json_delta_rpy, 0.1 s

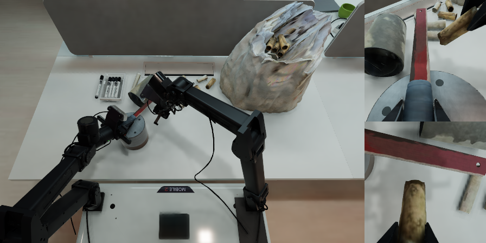R 333 48 147, 35 25 -90, 86 -47 21, 23. L 280 183 133, 72 -55 -41, -62 -78 -4, 26. Camera -158 -18 879, 51 -1 -86, 0 -100 1

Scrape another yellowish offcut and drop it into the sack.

{"right": {"position": {"x": 6.2, "y": 7.8, "z": -5.6}, "grip": 0.00}, "left": {"position": {"x": 0.0, "y": 0.2, "z": 0.3}, "rotation": {"roll": 0.1, "pitch": 0.0, "yaw": 0.3}, "grip": 0.00}}
